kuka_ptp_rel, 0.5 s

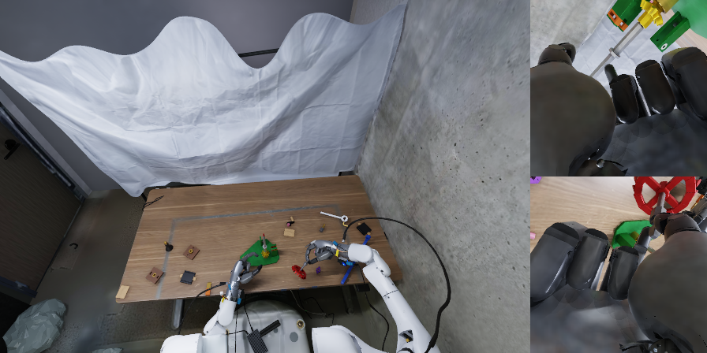R joints -87 -64 25 -116 21 -5 50, 369 -231 183, -45 61 -65, -85 -7 52, 7, tips -63 -157 216, -64 -172 216, -31 -144 124, -10 -148 121, 4 -150 111. L joints 76 14 21 -89 23 -38 22, 403 2 129, 33 -94 -4, 94 33 -1, 43, tips -54 135 228, -53 188 229, -23 143 133, -4 147 129, 11 154 117. Camera -90 -40 1311, 67 -1 -75, -6 -100 -3

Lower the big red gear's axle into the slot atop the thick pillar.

R: PTP_REL {A1 6.62, A2 -0.90, A3 -2.33, A4 -2.84, A5 14.18, A6 -23.39, A7 -4.56}
R: GRIP(0.0)
L: PTP_REL {A1 0.00, A2 -0.02, A3 0.03, A4 -0.02, A5 0.00, A6 -0.11, A7 -0.01}
L: GRIP(45.1)
